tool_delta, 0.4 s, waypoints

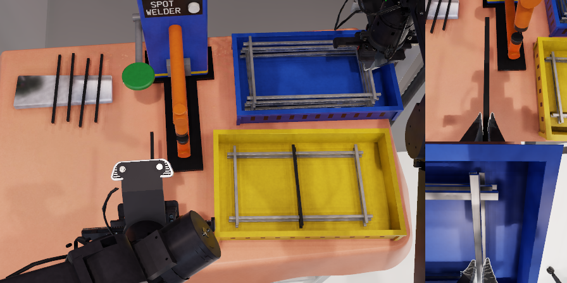R 298 808 523, 0 100 0, 100 0 3, 5. L -82 707 223, -4 71 70, 100 0 7, 5. Camera 868, 0 91 41, 100 -1 0

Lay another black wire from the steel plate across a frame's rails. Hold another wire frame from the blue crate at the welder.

R479497465501500500495 L500500500500500500495
